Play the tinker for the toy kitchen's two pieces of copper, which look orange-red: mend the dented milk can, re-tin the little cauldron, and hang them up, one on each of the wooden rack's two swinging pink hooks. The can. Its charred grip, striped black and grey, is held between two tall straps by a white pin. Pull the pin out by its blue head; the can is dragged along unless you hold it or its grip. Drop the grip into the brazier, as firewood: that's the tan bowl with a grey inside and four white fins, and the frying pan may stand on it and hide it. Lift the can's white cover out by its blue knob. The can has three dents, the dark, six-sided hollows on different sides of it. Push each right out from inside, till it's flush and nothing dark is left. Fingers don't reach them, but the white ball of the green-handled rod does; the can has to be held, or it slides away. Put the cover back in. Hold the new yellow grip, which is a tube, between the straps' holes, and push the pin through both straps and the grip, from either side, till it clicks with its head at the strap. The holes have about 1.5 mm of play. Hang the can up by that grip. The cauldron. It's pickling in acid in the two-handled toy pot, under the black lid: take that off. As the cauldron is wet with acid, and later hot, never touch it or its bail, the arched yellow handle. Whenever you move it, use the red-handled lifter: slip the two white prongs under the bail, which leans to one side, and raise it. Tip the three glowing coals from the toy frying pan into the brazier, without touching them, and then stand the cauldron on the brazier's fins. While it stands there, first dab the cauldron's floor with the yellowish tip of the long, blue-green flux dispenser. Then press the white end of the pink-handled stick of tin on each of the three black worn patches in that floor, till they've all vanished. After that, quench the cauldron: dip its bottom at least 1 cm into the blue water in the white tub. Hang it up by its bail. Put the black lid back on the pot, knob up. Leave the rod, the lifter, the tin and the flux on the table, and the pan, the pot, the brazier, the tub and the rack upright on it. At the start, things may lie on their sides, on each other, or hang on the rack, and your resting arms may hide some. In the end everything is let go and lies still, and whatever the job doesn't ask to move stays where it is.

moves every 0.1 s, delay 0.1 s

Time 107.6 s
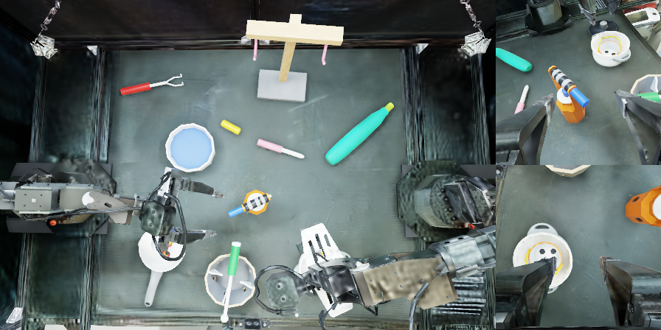C585 R531671213483598494537500407044 L486666240589543488483508402065

R476489525497498502500 L502503497496485501500
R479489523497499502500 L502505497497487502500
R480489525497499503500 L502508496497487503500
R478489527497498503500 L503511498497484503500
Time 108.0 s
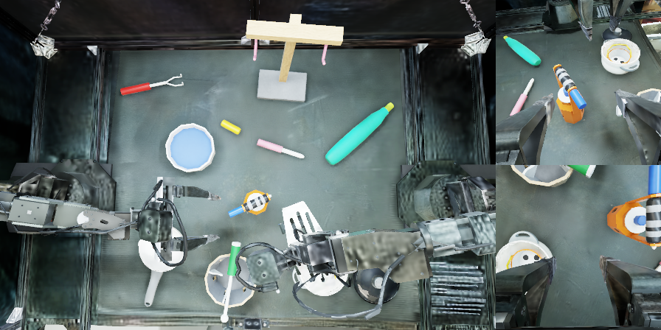C585 R524670222483598491539499408044 L486666240590543501500502400065

R481489523498499503500 L504509496498487502500
R483489525498500503500 L502509495500488502500
R484488523498498504500 L501509496500488502500
R486489522498499504500 L500508495500489502500
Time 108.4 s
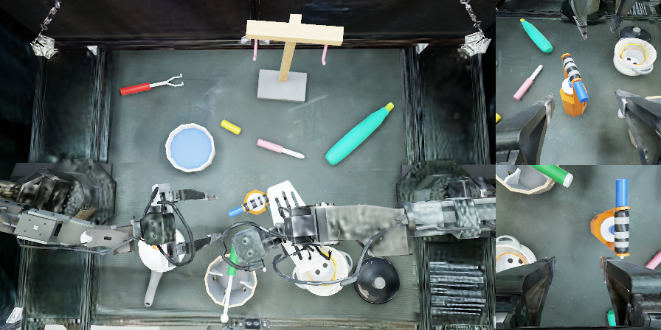C585 R518668231482598490542498409044 L485669240588545516519498402065

R488490519498500504500 L501506495501492502500
R491491515498500503500 L500505496502493502500
R492491511498499503500 L500504496502493501500
R494491510498500503500 L499504494501494500500
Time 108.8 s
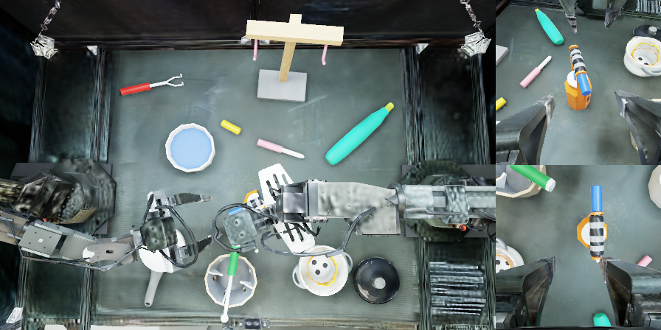C585 R515667237480597489544498410044 L483671240584547526530498405065

R495491509498500503500 L500504494502495501500
R495491509499500503500 L500504494502496501500
R495492508499500503500 L500503495502496501500
R495492507499500503500 L500502495502496500500
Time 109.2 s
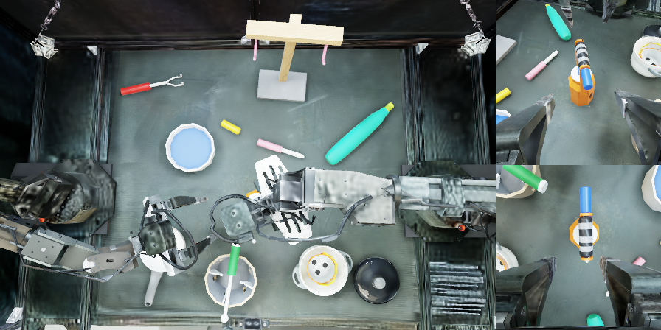C585 R513667240480597488545498410044 L481672240582548532537498407065

R495491506498500503500 L501502495502497500500
R496492504 L502502494
R497492502 L504501495
R499492500 L504501495
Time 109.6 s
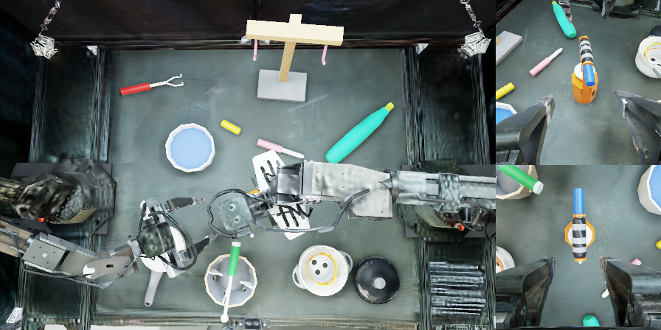C585 R512667242479597487545498411044 L480673240580548536541498409065

R499492499 L504501495
R498492500 L504500495
R498492500 L504500497
R499493500 L502500498
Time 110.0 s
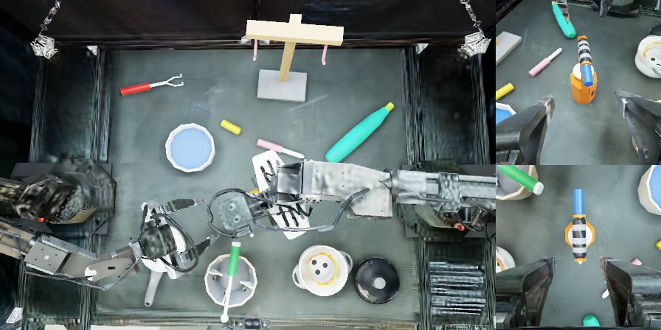C585 R512666242479597487545498411044 L480673239580548536541499409065

R499494501 L501499498
R500495501
R500495500
R500497499
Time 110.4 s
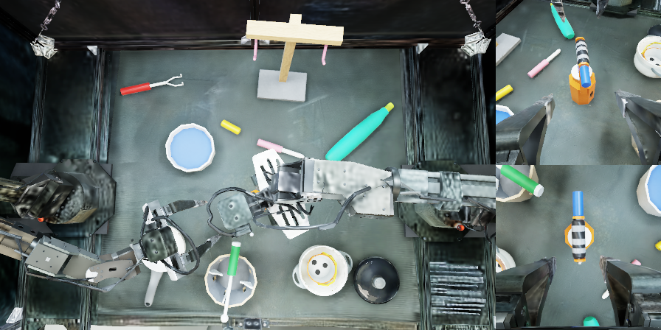C585 R512665242478596486545498411044 L481673239580547536541500409065

hold
hold
hold
R496510499501498500500 L510506502500498500473
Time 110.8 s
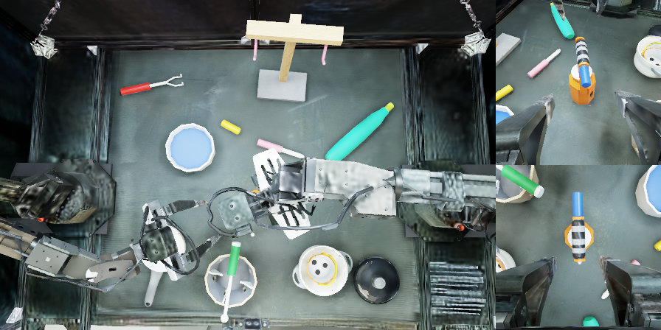C585 R512665242477596486545498411044 L481673239580547536541500409065

R493520498501497500500 L518510504500497500473
R493525497501496499500 L519510505500496500485
R495528496500497497500 L517509508500497500500
R497527495499498497500 L515507508
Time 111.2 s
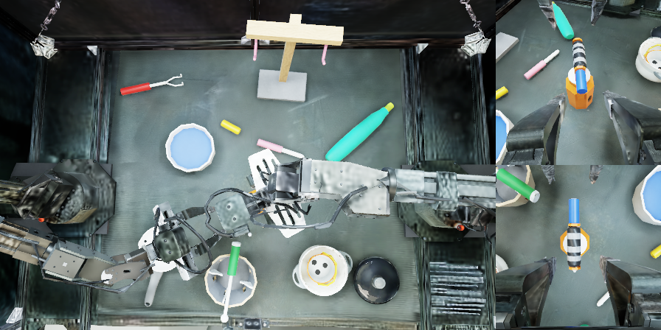C585 R509668243474596487547500412044 L486676239580547538543500410039

R498525494499499497500 L512507509
R500524494500499497500 L510505509
R501522494500499497500 L508505508
R501521494500499496500 L508504507
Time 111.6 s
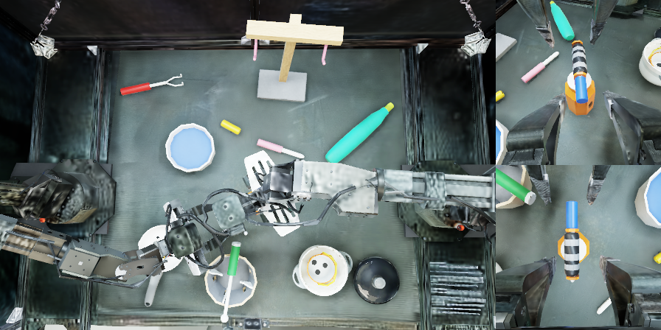C585 R507672243474596486547500412044 L490678240579547538543500410039

R501520494500499496500 L507503507
R501520494500499496500 L507503507
R502519494500499497500 L506503506
R503516494500499497500 L504501506
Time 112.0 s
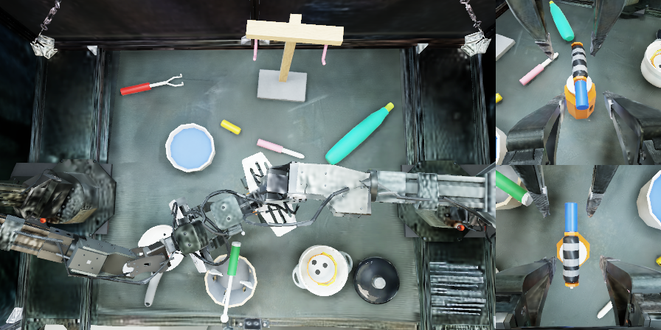C585 R506675242474596486547500412044 L492680241579547538543500410039

R503514494500498497500 L502500505
R504512494500498497500 L500499504
R504512494500499497500 L500499504
R504511494500499497500 L500498504
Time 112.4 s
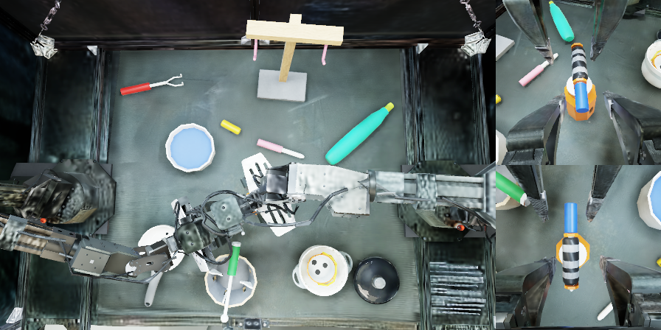C585 R506676242474596486547500412044 L493680242579547538543500410039

R503511494500499497500 L500500505
R503509497500499497500 L500499504
R503506499 L500499502
R501503499
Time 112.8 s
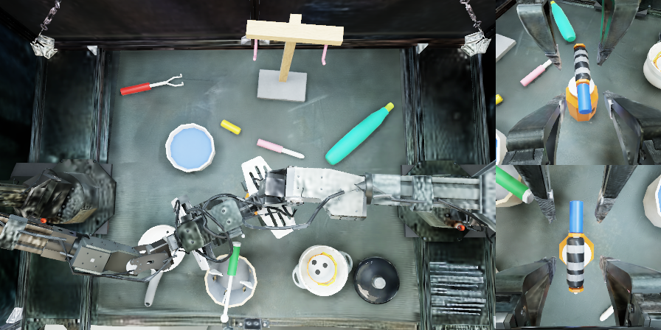C585 R507678241476596486548499412044 L493680242579548538544500410039

hold
hold
hold
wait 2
R500499500500500500460 L500499500500500500461
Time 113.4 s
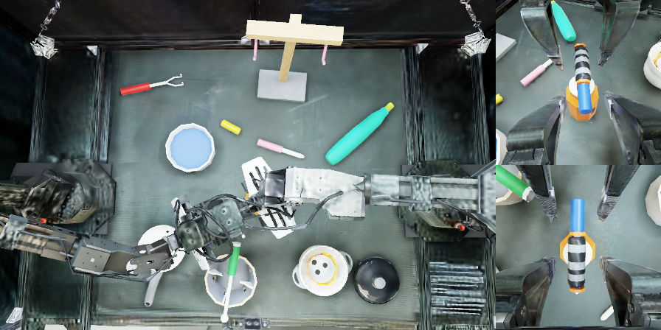C585 R507679241477596486548499412044 L493680242579548539544500410039

R499500500500500500460 L500500501500500500461
R500499500500500500470 L500499500500500500476
R500500500500500500482 L500499500500499500488
R500500501500500500482 L500500500500500500488
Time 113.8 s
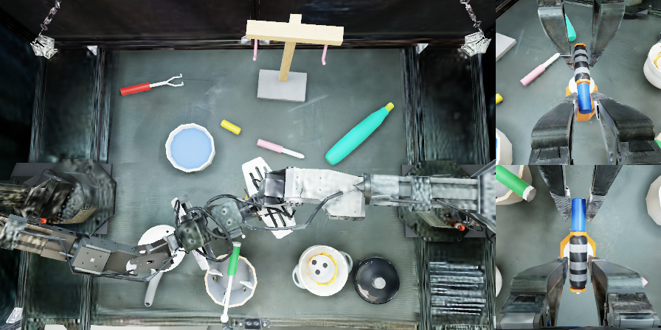C585 R507679241477596486548499413018 L493680243579548539544500410013

R500499501500500500482 L500499500500500500488
hold
hold
hold
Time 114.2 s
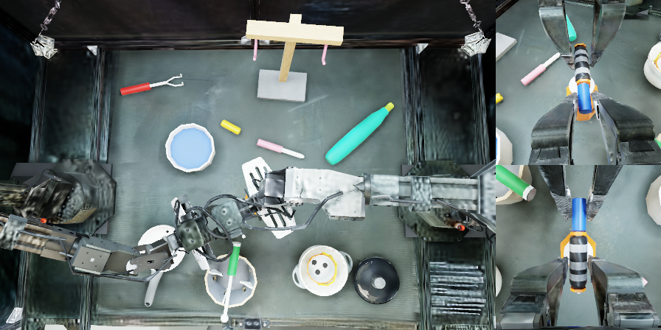C585 R507679241478596486548499413018 L493680243579548539544500410013

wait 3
L495500498
L489501496
L479501491
L471502487
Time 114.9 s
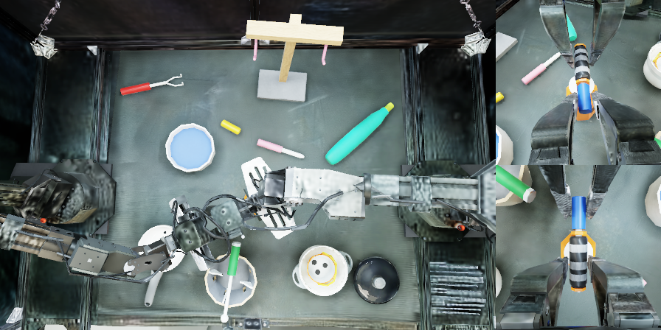C585 R507678241477596486548499412018 L491680242579548539545500410013

L467503486
L465504485
L464504484
L464505485
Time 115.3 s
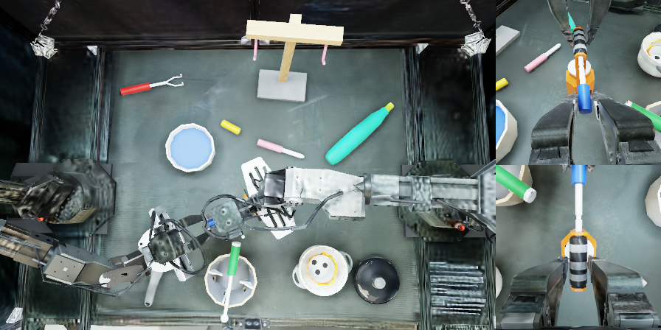C585 R507678241477596486548499413018 L481679237579547539545499411013

L470517491500497503490
L476529498498494505490
L485540508498491507490
L492545514498489508490
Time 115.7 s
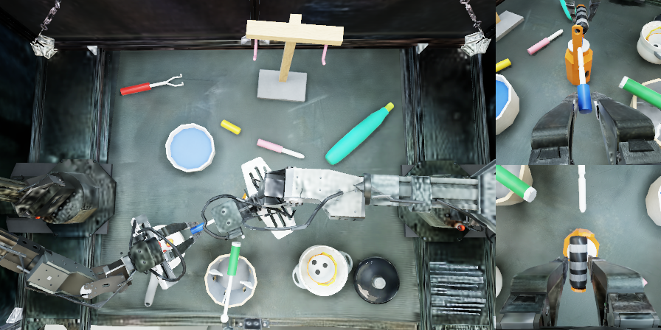C585 R507678241477596486548499413018 L472683233576550541549497413013

L495547517499488508490
L496536515500491507490
L495537514500492506490
L495538512499493505490
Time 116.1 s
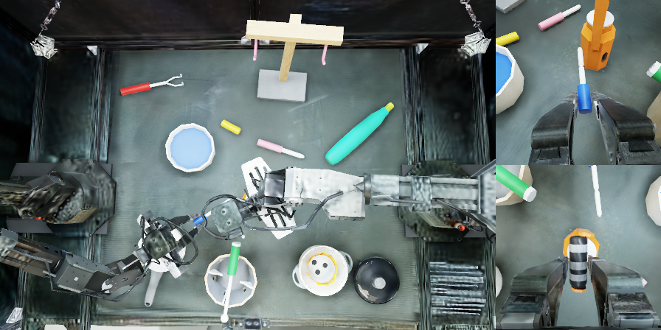C585 R507678241477596486548499413018 L470695237567556548560498420013

L495538512500494505490
L495529511501496504490
L495526508501498503490
L495524507502499503490
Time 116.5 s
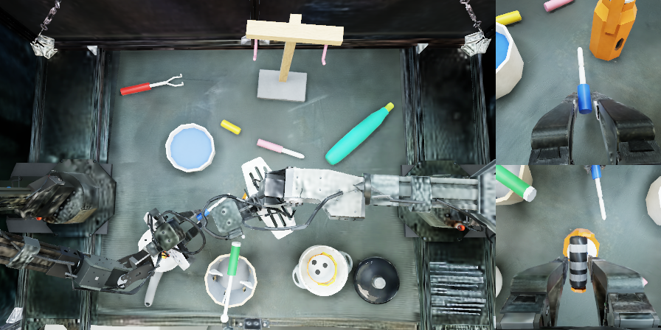C585 R507679241477596486548499413018 L470704240563558551565497424013

L495523506502499503490
L494520505502500503490
L494518505502500503490
L494516506
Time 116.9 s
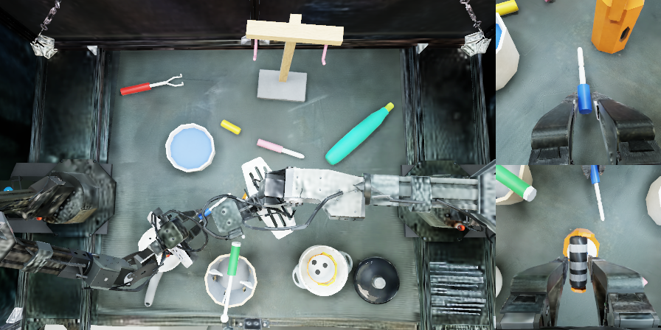C585 R507679241477596486548499413018 L470709240562559552565498424013

L494516506
L494515506
L493514506
L493512506
